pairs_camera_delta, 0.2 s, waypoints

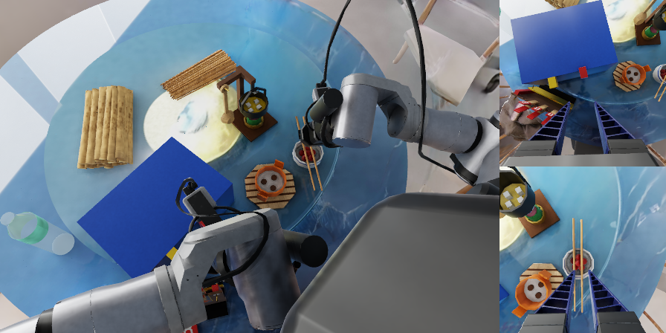R 179 -67 840, -6 5 100, 99 -12 7, 27. L -61 143 630, -29 8 95, 78 -55 29, 50. Camera 825, 0 -46 -89

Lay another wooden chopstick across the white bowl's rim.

R: position x=+2 y=-7 z=-39 rotation rx=+0.3 ry=+0.4 rz=-0.2 grip=+17 | L: position x=+0 y=+0 z=+0 grip=+1
